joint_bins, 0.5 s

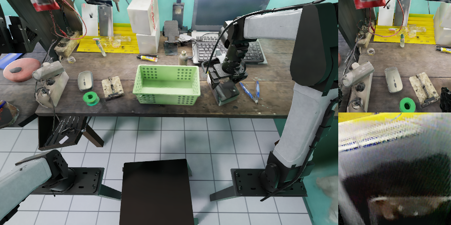R joints 13 118 86 -58 0 -1, 371 -226 34, -1 -1 -100, 23 -97 0, 86. L joints 19 52 66 -48 16 11, 276 359 316, 84 1 -54, 0 -100 -1, 94. Camera -79 -7 551, 52 1 -86, 1 -100 0

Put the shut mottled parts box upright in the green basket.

128 119 163 78 129 122 123 112 142 128 112 113 150 207
